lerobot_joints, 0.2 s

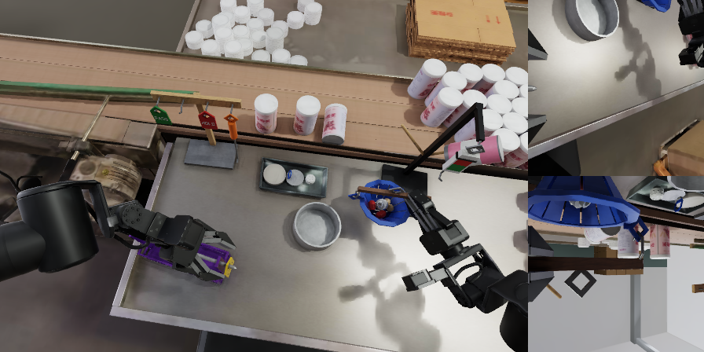R joints 1 -76 38 -110 32 1 -34, 438 -268 164, 84 54 -1, 1 1 100, 14. L joints -100 86 -125 -138 39 12 -43, 242 134 177, -13 -73 -67, -98 17 0, 53. Camera 156 37 785, 42 6 -90, 14 -99 0
{"right_j1.pos": 1.2, "right_j2.pos": -75.8, "right_j3.pos": 38.3, "right_j4.pos": -109.6, "right_j5.pos": 32.2, "right_j6.pos": 0.9, "right_j7.pos": -33.6, "right_grip.pos": 13, "left_j1.pos": -100.4, "left_j2.pos": 86.4, "left_j3.pos": -124.9, "left_j4.pos": -137.7, "left_j5.pos": 39.0, "left_j6.pos": 11.8, "left_j7.pos": -43.2, "left_grip.pos": 50}

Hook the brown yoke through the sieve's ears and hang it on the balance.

{"right_j1.pos": 2.2, "right_j2.pos": -75.5, "right_j3.pos": 36.5, "right_j4.pos": -102.2, "right_j5.pos": 31.8, "right_j6.pos": -4.8, "right_j7.pos": -36.9, "right_grip.pos": 0, "left_j1.pos": -100.4, "left_j2.pos": 86.4, "left_j3.pos": -124.9, "left_j4.pos": -137.7, "left_j5.pos": 39.0, "left_j6.pos": 11.8, "left_j7.pos": -43.2, "left_grip.pos": 51}
